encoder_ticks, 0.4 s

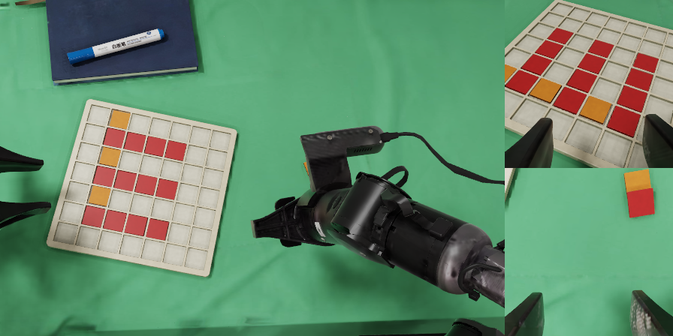R joints 46 76 -34 -16 42 48, 187 -170 112, 24 4 -97, 16 -99 0, 50. L joints 15 112 -26 97 -64 -12, 234 163 84, 17 -87 -47, -97 -22 5, 50. Camera 2 -6 865, 31 -12 -94, -4 -99 11
2574,2914,1665,1861,2525,2592,50,2216,3318,1753,3156,1325,1914,50

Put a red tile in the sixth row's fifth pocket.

done
